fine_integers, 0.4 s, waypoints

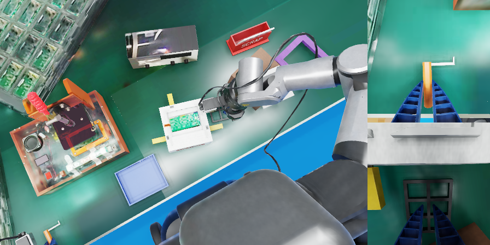R 302 -236 18, 4 13 -99, 96 -27 0, 16. L 187 503 26, 41 0 -91, 2 -100 0, 15. Camera 179 2 1071, 14 -8 -99, -49 -87 0
30197,-23609,1770,-24330,-18481,-1663,1641,18690,50297,2632,30702,305,6647,1483

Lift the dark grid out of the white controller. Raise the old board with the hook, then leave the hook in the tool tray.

30171,-23616,3692,-24345,-18417,-1696,1827,22971,42801,9502,32766,-1747,10593,0
